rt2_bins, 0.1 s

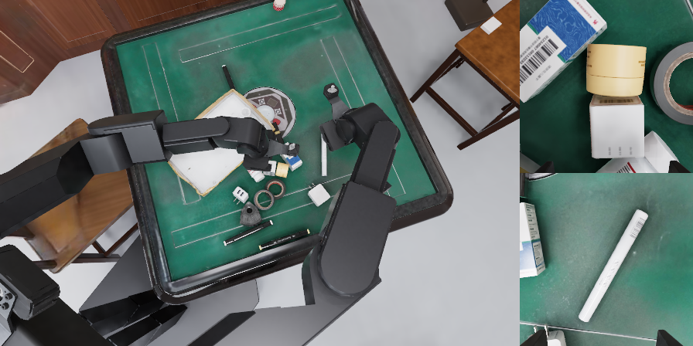R 639 -174 183, 13 24 -96, 89 -46 0, 51. L 507 -62 93, 14 -24 -96, -89 -46 -1, 54. Camera 292 -211 926, 20 16 -97, 60 -80 -1

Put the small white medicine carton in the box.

0 128 128 128 128 128 128 124 129 127 122 128 128 129 115
